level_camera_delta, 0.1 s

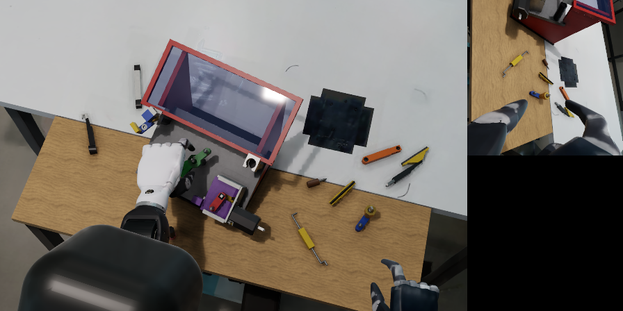R 248 1096 275, -27 60 75, 27 -70 66, 41, tips 2 85 169, 1 144 182, -12 97 120, -32 101 120, -51 103 119. L -82 1164 515, 36 86 36, -2 -38 93, 39, tips -13 106 157, -14 165 162, 5 116 106, 20 117 104, 41 119 105. Camera 1315, 0 91 41, 100 0 0

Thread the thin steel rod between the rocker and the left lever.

R497504503502494495486t500501500i500497500 L495495497498508498506t500500500
